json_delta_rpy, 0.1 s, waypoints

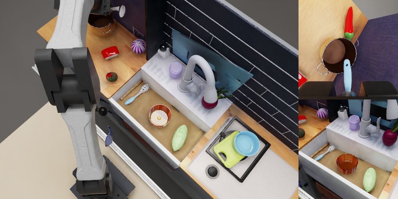R 417 379 144, 31 39 -87, 72 50 48, 8. Camera 113 -87 762, 24 23 -94, 69 -73 0

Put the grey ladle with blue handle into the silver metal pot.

{"arm": {"position": {"x": 0.2, "y": 4.5, "z": -4.4}, "rotation": {"roll": 0.4, "pitch": 0.2, "yaw": 0.4}, "grip": 0.00}}
